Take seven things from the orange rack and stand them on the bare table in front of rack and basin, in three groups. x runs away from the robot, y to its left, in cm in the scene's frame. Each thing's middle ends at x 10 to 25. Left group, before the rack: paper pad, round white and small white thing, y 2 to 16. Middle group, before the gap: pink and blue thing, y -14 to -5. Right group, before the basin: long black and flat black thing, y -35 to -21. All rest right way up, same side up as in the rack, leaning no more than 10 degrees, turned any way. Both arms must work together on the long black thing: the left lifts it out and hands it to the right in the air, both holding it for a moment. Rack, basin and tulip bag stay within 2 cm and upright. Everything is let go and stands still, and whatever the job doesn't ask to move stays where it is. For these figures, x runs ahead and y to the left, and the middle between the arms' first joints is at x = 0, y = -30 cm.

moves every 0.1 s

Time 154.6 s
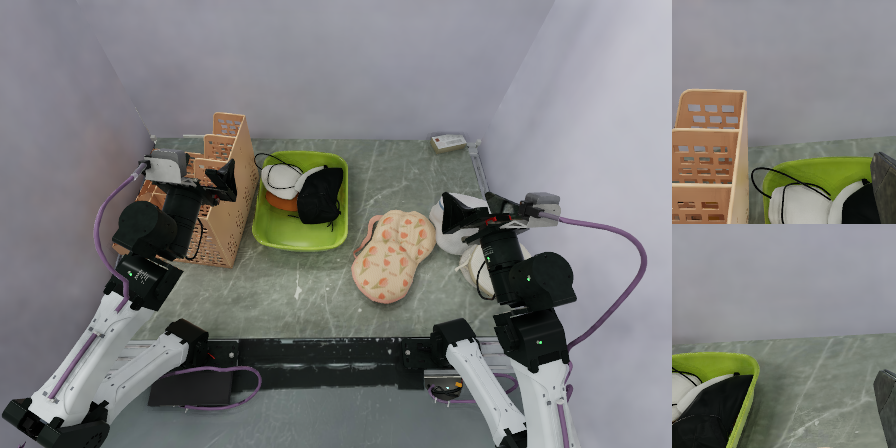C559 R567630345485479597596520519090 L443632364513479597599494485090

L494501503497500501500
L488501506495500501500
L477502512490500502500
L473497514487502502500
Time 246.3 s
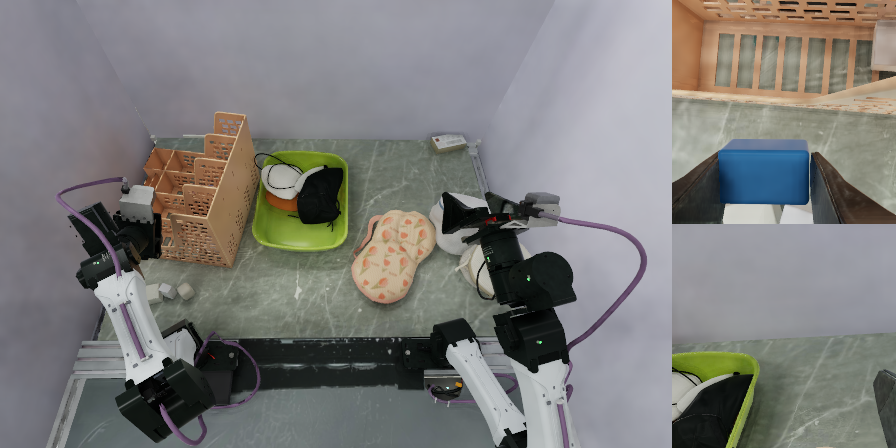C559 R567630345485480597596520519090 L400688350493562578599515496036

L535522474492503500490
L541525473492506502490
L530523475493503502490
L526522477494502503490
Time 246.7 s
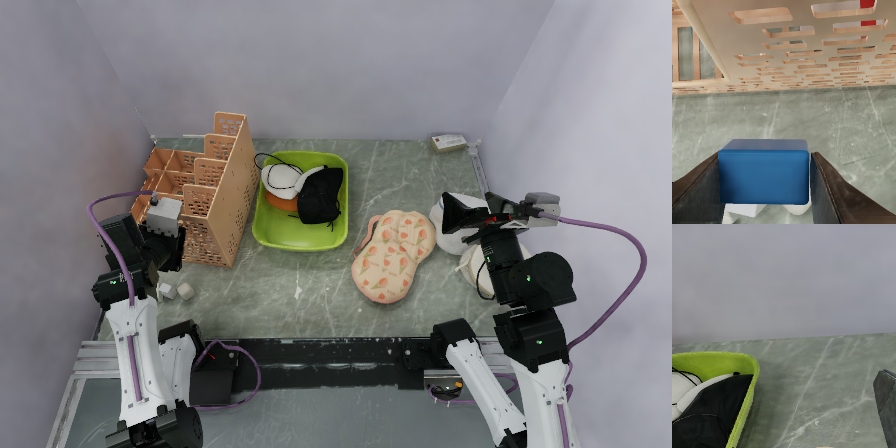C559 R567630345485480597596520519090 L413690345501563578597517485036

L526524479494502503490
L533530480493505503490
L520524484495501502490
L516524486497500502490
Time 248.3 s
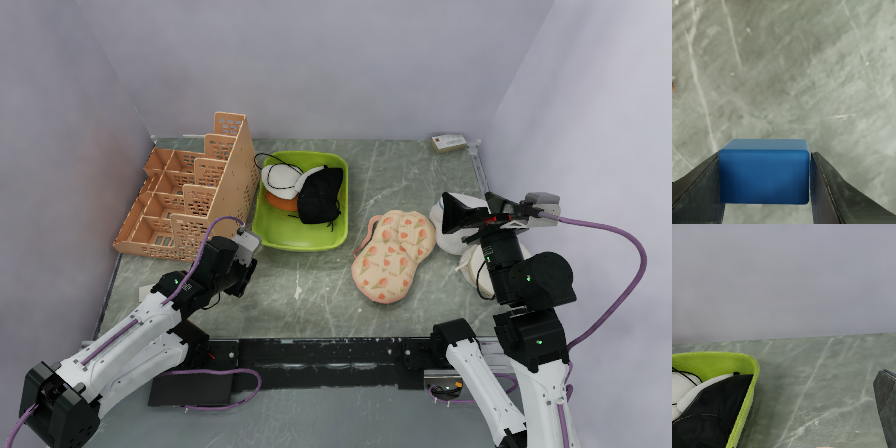C559 R567630345485480597596520519090 L449719341527574561587508451036

L519526516501501494490
L514527512502500495490
L509523510503499496490
L505520508505499497490
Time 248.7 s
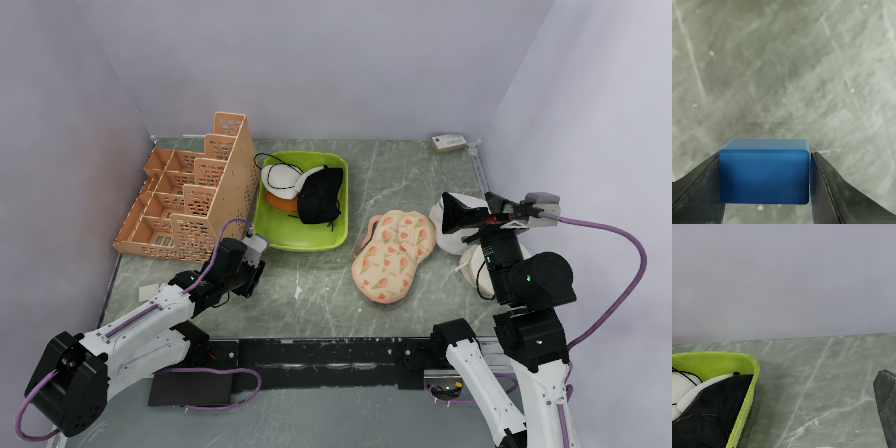C559 R567630345485480597596520519090 L452728342530576558586504449036

L504512508505499497490
L503511507505499498490
L502510506504499498490
L500513504503499499490
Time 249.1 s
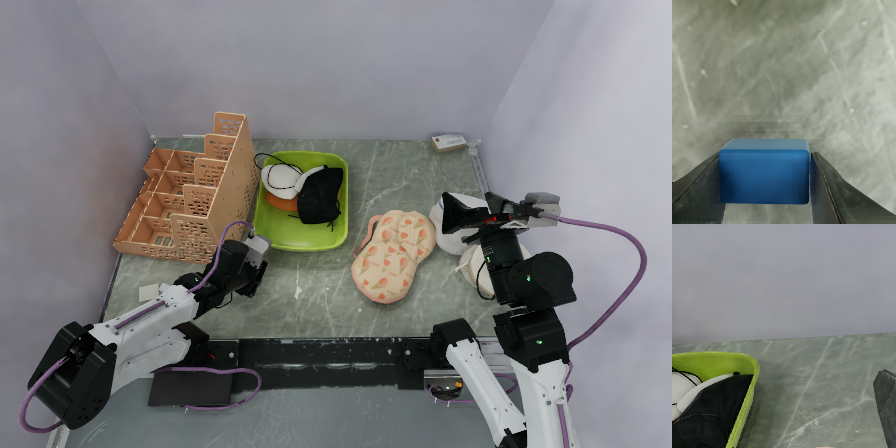C559 R567630345485480597596520519090 L454730344532574559586504449036

L499513503503499499490
L499513502503499499490
L498513503503498500490
L498510503503498500490
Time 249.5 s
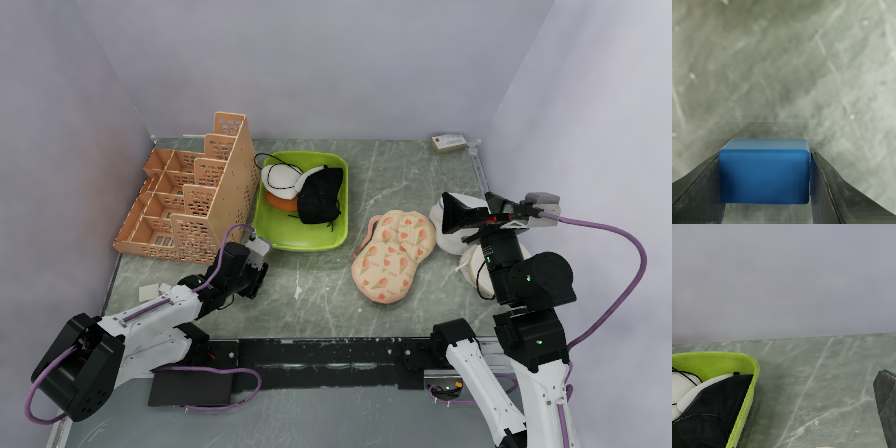C559 R567630345485480597596520519090 L454733344532574559586503449036

L498507502503498500490
L497505502503498500490
L496505501503498500490
L496505500
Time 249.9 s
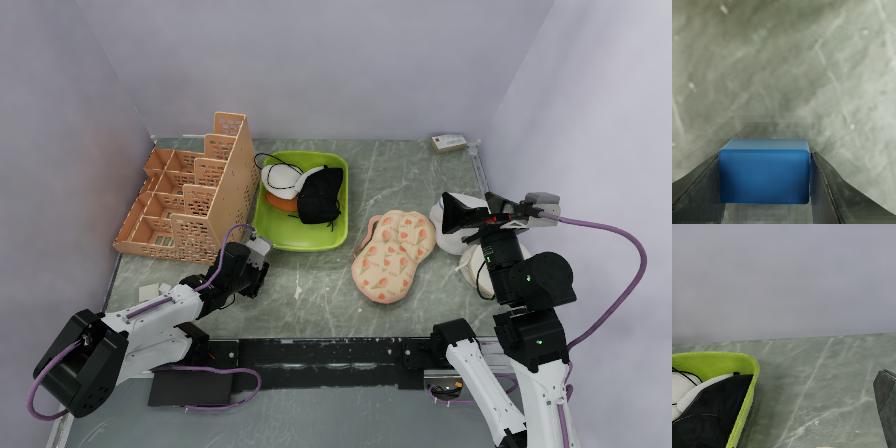C559 R567630345485480597596520519090 L455733345533573560586503449036

L495506499
L496504499
L496504498
L495504497
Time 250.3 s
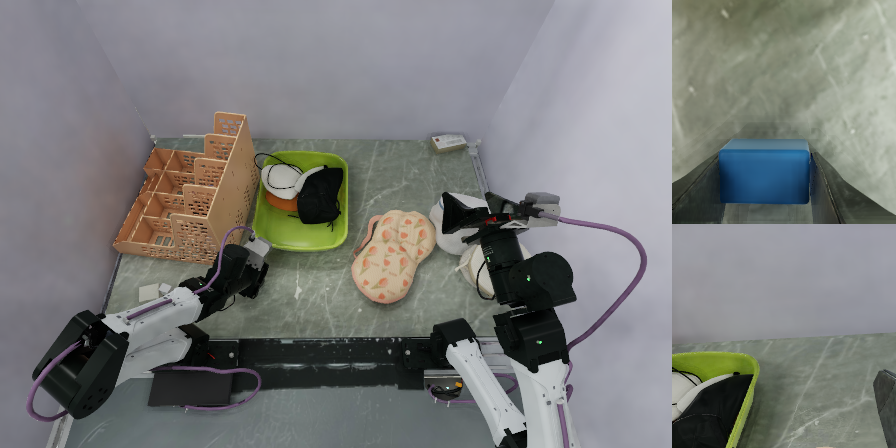C559 R567630345485480597596520519090 L455734345534571562586503449036

L495504498498499502490
L495504497498499503490
L496504497498499503490
L496504497498500503490
L495504497498499503490
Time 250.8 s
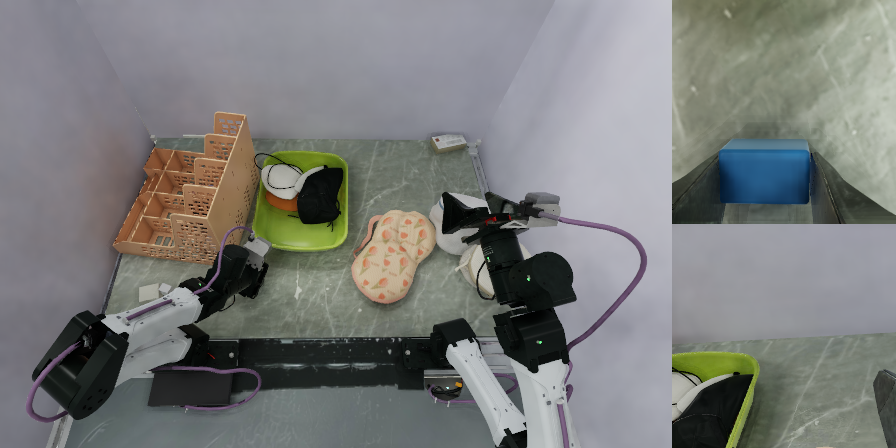C559 R567630345485480597596520519090 L455734345534571562587503450036

L496504497498500503520
L496504497498500502520
L496504497498500502519
hold
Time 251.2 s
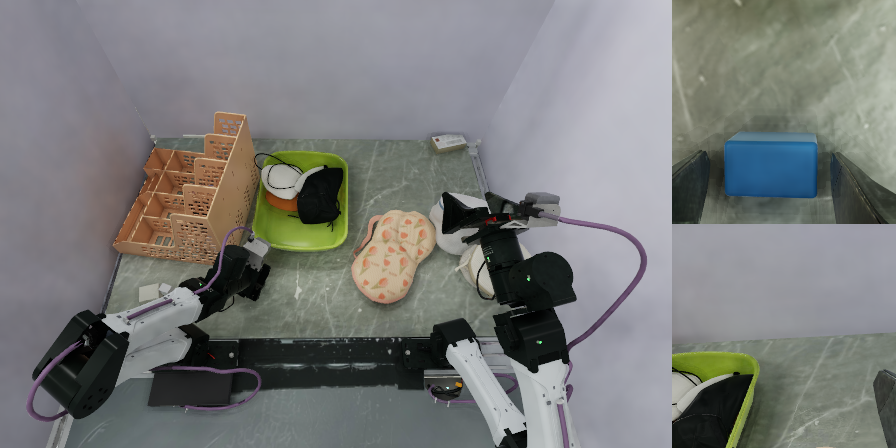C559 R567630345485480597596520519090 L453735345531572562587505451054

L502501498
L502501498
L502500498
L502491499
L502482499
L501467495499502501500
